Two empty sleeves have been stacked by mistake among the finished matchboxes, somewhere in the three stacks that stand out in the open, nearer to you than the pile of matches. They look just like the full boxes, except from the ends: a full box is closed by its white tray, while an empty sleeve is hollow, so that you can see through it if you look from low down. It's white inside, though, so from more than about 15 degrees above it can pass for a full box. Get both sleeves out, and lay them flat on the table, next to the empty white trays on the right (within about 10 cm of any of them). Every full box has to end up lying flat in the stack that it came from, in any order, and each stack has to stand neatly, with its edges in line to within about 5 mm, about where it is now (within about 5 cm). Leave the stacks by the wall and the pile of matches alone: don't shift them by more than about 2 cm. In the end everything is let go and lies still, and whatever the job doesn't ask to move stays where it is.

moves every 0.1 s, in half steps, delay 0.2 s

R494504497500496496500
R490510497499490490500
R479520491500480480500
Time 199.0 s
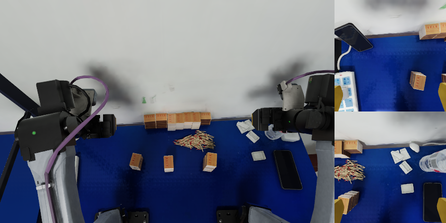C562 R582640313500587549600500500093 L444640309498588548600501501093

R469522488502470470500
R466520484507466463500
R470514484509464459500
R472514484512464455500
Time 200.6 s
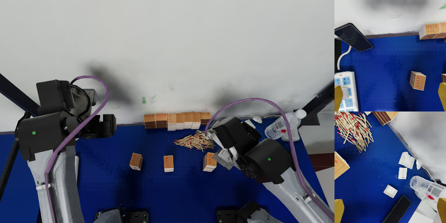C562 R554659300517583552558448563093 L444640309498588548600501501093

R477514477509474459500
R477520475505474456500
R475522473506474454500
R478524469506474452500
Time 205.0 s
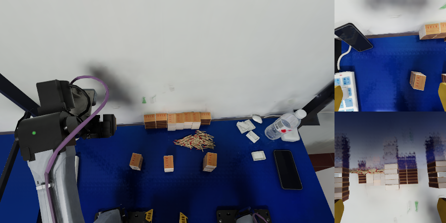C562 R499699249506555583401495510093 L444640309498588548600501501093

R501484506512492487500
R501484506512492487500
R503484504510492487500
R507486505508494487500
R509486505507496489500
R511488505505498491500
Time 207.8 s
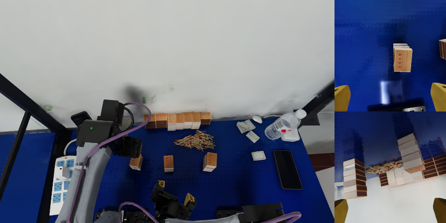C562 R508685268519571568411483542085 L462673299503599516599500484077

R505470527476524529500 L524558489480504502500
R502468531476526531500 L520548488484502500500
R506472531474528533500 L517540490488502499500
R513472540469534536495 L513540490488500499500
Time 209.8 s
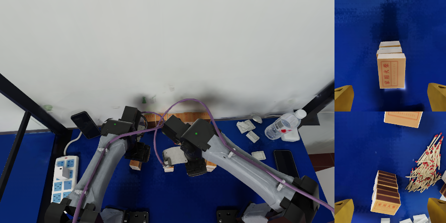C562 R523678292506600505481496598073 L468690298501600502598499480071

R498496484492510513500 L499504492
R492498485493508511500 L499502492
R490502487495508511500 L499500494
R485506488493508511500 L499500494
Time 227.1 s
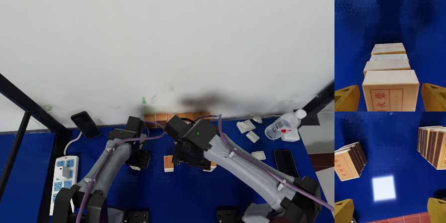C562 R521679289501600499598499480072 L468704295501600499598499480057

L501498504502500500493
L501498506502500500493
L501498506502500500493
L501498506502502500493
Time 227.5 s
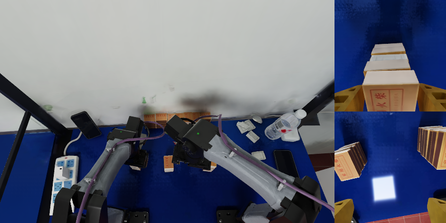C562 R521679289501600499598499480072 L468704295501600499598499480046

L501498506502502500493
L501498506502500500493
L501498504502500500493
L501498506502500500493
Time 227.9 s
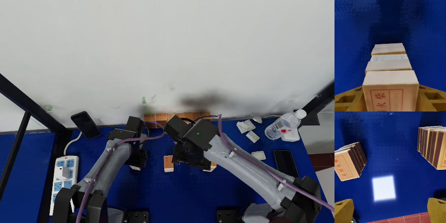C562 R521679289501600499598499480072 L468704295501600499598499480037

L501498504502500500495
L501498506502500500495
L501484506504502499506
L503468508
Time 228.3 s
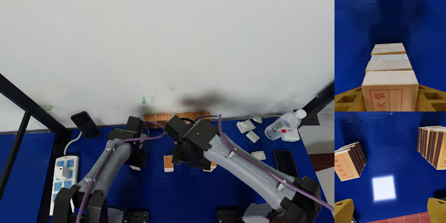C562 R521679289501600499598499480072 L468704295501600499598499480036

R487494506502500502500 L487444510506502499500
R474486511505500507500 L470420510508502499500
R472486513505500507500 L468428502506504499500
R443488517505500507500 L455442490
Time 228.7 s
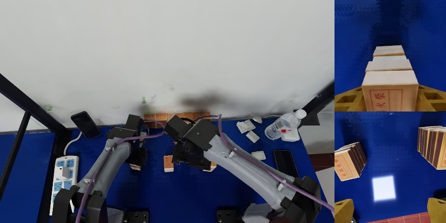C562 R521679289501600500598499480072 L467701297501600501598499480036

R419494518503502506500 L448458481498506502500
R407500517503502506500 L444464481496506501500
R402508512 L441464485498508502500
R400510512 L439464488500510502500
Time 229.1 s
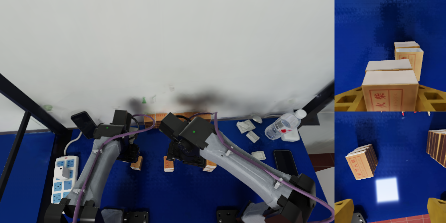C562 R515677291498600502598503480072 L460695298501600503598500482036

R404508512501504504500 L443468489500510502500
R406512508 L437472488498510502500
R409512505496504500500 L429476489496510500500
R406514507 L417478488496510500500
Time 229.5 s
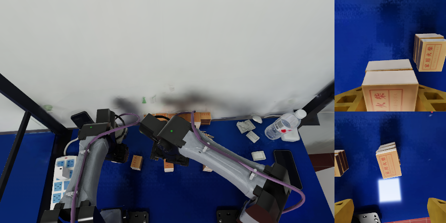C562 R501677292496600503598504480072 L451692297501600502598500482036

R409516503496502498500 L413480489496510500500
R440518497 L443486489494512499500
R444516495 L445484489496514500500
R442516497496504498500 L439482488496514500500
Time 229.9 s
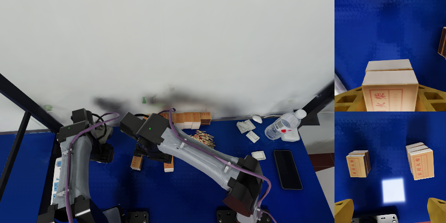C562 R487678295495600504598506480072 L437690296500600502599500484036

R421528502500502500500 L431482487496508500500
R413544501500502502500 L437484490496508498500
R432546498 L461486491494510497500
R446560499497502496500 L473488491494510497500
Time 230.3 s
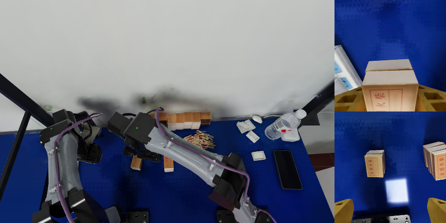C562 R478679296493600504598508480072 L426689296499600502599501483036

R456566501497502494500 L483488490496510498500
R460564499497502492500 L485488488496508498500
R468566496497502492500 L491490489496506498500
R477560493497500494500 L495490491496504498500
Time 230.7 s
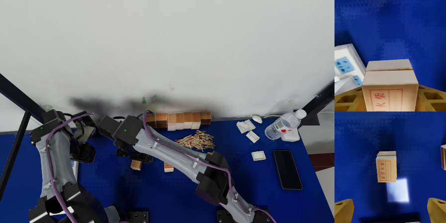C562 R471686297495600503598506479072 L421688296499600502598501480036

R485554494499500494500 L499492492
R484554496 L499492492
R484552496 L499492492
R482552498499500496500 L503496492
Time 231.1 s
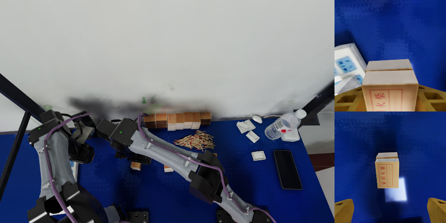C562 R470690296498600501598503479072 L421688296499600502598501479036

R480552498 L505502495
R480554498 L507506495496500498500
R480550498 L509510495
R480542496 L509508495
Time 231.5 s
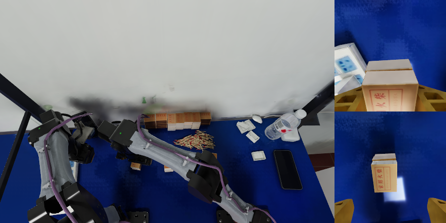C562 R470693296499600501598501479072 L421688296499600502598501479036

R478532495 L507508495
R480530496 L507508495
R480530496 L507508495
R480530496 L507508495
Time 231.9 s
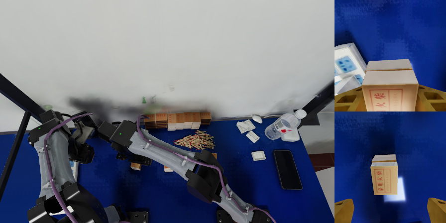C562 R470694296499600500598501479072 L421688296500600501598501479036

R480530496 L505508495
R480530496 L505508495
R480530496 L505508495
R480530496 L507508495
R480530496 L507506495
R480530496 L505506495
R480526498 L505506495
R484512502 L505506495
R487498506501502506500 L504504497
R491492509503502506500 L504504497
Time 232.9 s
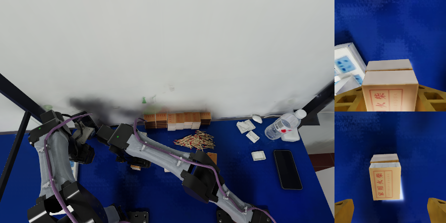C562 R469699295502600499598498479072 L421688295500600501598500479036

R493492507503502506500 L504504497
R495492507 L504504497
R497492506 L504504497
R500492504 L504504497
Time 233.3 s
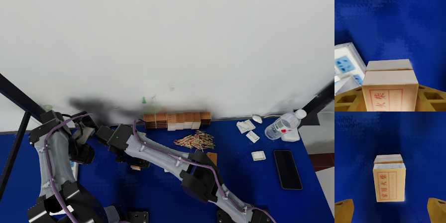C562 R468699295501600500598499479072 L421688295500600501598500479036

R501492504 L502502498
R502492502
R502492502
R502492502
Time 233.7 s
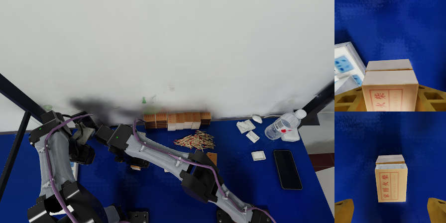C562 R468699295500600500598500479072 L421689295500600500598500479036

R502492502
R502492502
R502492502
R502492502
R505502505500498500500
R507512509
R507524509498496500500
R507530507
R505528507
R503526506500494500500
R503518506500494500500
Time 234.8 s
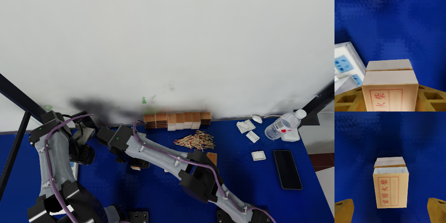C562 R468702295500600500598500479072 L421689295500600500598500479036

R503516506500494500500
R505520505498492498500
R507524505498492498500
R507520505498494498500
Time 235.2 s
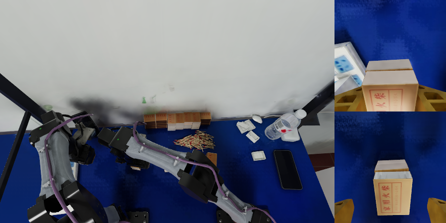C562 R468704295500600500598500479072 L421689295500600500598500479036

R508520503499494496500
R506514501499498496500
R506514499
R506514501
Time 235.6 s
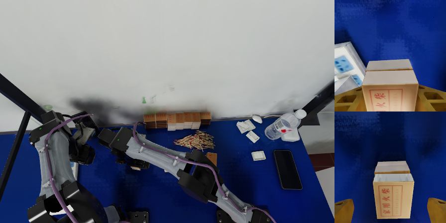C562 R468705295500600500598500480072 L421689295500600500598500479036

R506512503
R507512505
R507512505
R508510503
R506510503
R507510505
R507510505
R508510503
R508510503
R507510505
R508510503
R508510503
R509514507
R511518509497500496500
R511518507
R509518505
R506508503
R502502500500498500500
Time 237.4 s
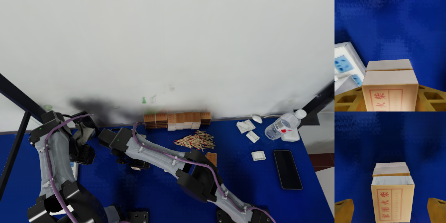C562 R468707295501600500598499480072 L421689295500600500598500479036

hold
R504502500
R506502503
R507502505
R508502503
R508502503
R508502503
R508502503
R508502503
R506500503
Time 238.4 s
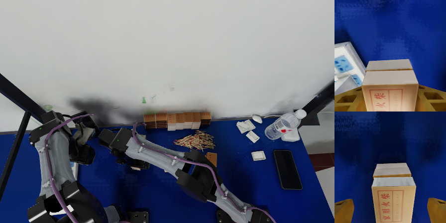C562 R468707295500600500598499480072 L421689295500600500598500479036

R502498502
R500496502
R500494502
R500496502
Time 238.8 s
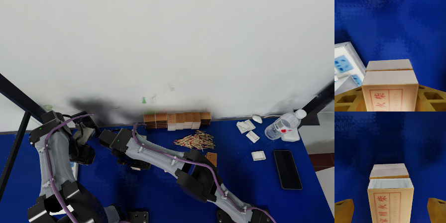C562 R468708295501600499598499480072 L421689295500600500598500479036

R500496502
R500496502
R500496502
R500496502
R500496502
R500496502500500500495
R500496500500500500495
R500496502500500500493
R500496502500500500493
R500496502500500500493
R500496502500500500493
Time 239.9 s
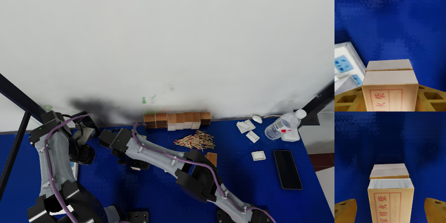C562 R468708295501600499598499480064 L421689295500600500598500479036

R500496502500500500493
R500496502500500500493
R500496502500500500493
R500496502500500500493
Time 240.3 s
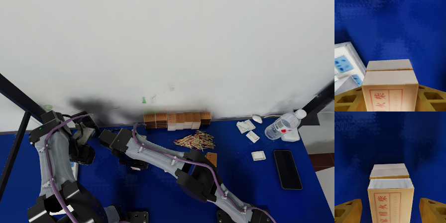C562 R468708295501600499598499480054 L421689295500600500598500479036

R500496500500500500493
R502498500500500500493
R504500499498500498493
R504500499498500500493
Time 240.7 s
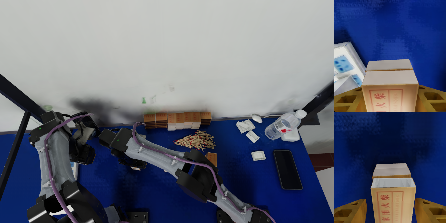C562 R468707295501600500598499480044 L421689295500600500598500479036

R504500499498500498493
R504500499498500498493
R504500499498500498493
R506502499498500498495
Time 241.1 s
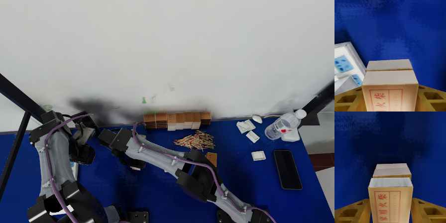C562 R467707295500600500598500480037 L421689295500600500598500479036

R506502497498500498506
R506486497
R506470497
R508442499
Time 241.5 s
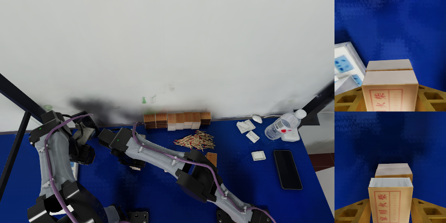C562 R467707295500600500598500481036 L421689295500600500598500479036

R514422498
R519438494497500496500
R533440494497502494500 L508498499502500502500
R543438493497502496500 L516494500504498502500
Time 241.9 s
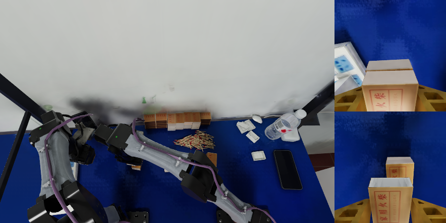C562 R465697297496600502598504481036 L421689295500600500598500479036

R543422497500502500500 L522492499506498503500
R552404500503500506500 L537498497506498503500
R561390499505498511500 L551504492506496503500
R567390498507496511500 L562512492
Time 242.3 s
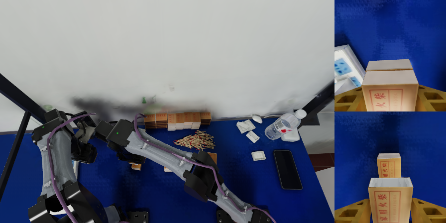C562 R469692296500600500598501480036 L423688296500600501598500478036

R585424496502494500500 L563516494504494500500
R596462494495492491500 L565518496504492500500
R592488493494494487500 L555518499506492503500
R583496500497494494500 L558518501508490503500
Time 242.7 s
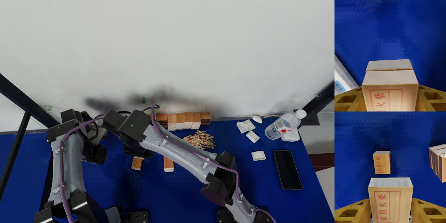C562 R478677298494600504598507482036 L434690295501600500597499476036

R574492505502492500500 L564520506510490503500
R578488508505492505500 L570524507510490501500
R577486514507492509500 L570524507510490501500
R553486513509494511500 L545518508510488501500
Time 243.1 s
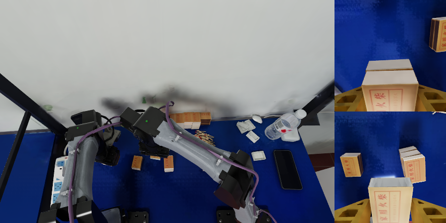C562 R492679297502600499599498484036 L445692294501600498597499475036

R553490513509494509500 L541520509510488501500
R557496511507492509500 L543524507510488501500
R563498510507492507500 L546526506508492501500
R571494513507492507500 L542530505506492501500
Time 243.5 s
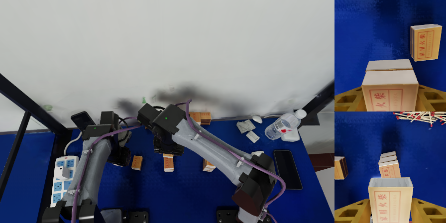C562 R503678298501600499599499486036 L454695294500600498597499476036

R573494511507492507500 L535532508506490501500
R579496510507490507500 L537538507504490500500
R558498507507492507500 L528534505504492500500
R558498507507492507500 L521536507504492499500
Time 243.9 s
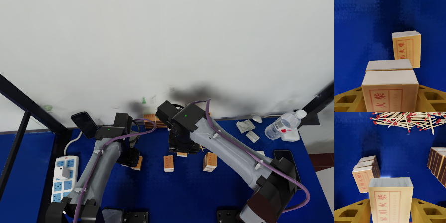C562 R516678300501600499599499488036 L462698294500600498597499476036

R562498508507490505500 L517538506506492499500
R578500508507490505500 L522544505506494499500
R586498509507490505500 L518542504504494499500
R586500509507488505500 L509536507506494499500
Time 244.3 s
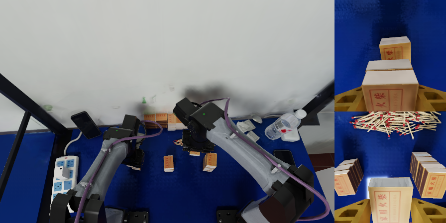C562 R528679301501600499599499490036 L466702294500600498597500477036

R572500507507488505500 L503530510506494499500
R572502507508488503500 L501524506506496499500
R574502505508488503500 L501520506
R562502504508488503500 L501516504
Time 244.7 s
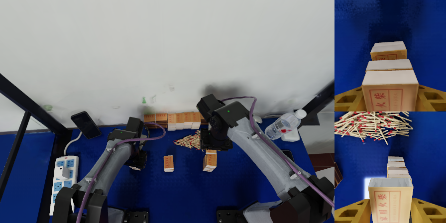C562 R542678302500600499600500491036 L467705294500600498598500479036

R566500504506488503500 L500516502
R570502505506486501500 L500514500
R560502503506490501500 L500514500
R563504500506488501500 L500514500
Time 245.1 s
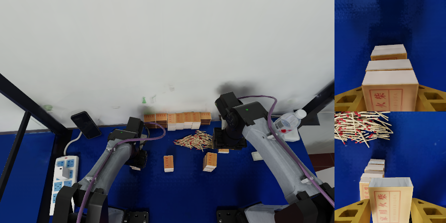C562 R554678303500600499600500493036 L468706295500600499598500479036

R568506502508486501500 L500514500
R558506503508488501500 L500514500
R556524505506488501500 L500512500
R551540508506486501500 L500506502
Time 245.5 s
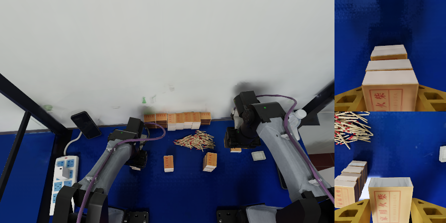C562 R565679303500600499600500495036 L468706295500600499598500479036

R553550509506488501500 L501502504
R549564512506490501500 L500502502
R536576515506490501500
R533590514504492500500
